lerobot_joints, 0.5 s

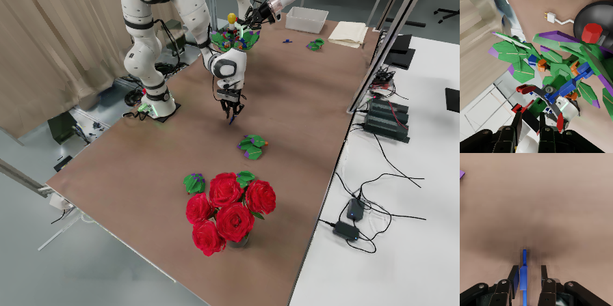R joints 19 13 2 -146 -36 148 139, 399 -409 30, 2 -31 -95, -100 -10 1, 32. L joints -13 5 -29 -122 -57 101 -101, 234 45 311, -68 -54 -50, 71 -31 -63, 24. Camera 859 -1159 866, -32 51 -80, 86 50 -3
{"right_j1.pos": 19.5, "right_j2.pos": 12.8, "right_j3.pos": 1.7, "right_j4.pos": -145.9, "right_j5.pos": -36.2, "right_j6.pos": 148.1, "right_j7.pos": 139.0, "right_grip.pos": 36, "left_j1.pos": -12.7, "left_j2.pos": 5.0, "left_j3.pos": -29.0, "left_j4.pos": -122.3, "left_j5.pos": -57.1, "left_j6.pos": 101.0, "left_j7.pos": -100.8, "left_grip.pos": 27}

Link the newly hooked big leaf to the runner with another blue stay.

{"right_j1.pos": 19.4, "right_j2.pos": 16.0, "right_j3.pos": 1.6, "right_j4.pos": -143.9, "right_j5.pos": -38.4, "right_j6.pos": 149.4, "right_j7.pos": 141.5, "right_grip.pos": 36, "left_j1.pos": -12.7, "left_j2.pos": 5.0, "left_j3.pos": -29.0, "left_j4.pos": -122.3, "left_j5.pos": -57.1, "left_j6.pos": 101.0, "left_j7.pos": -100.8, "left_grip.pos": 27}
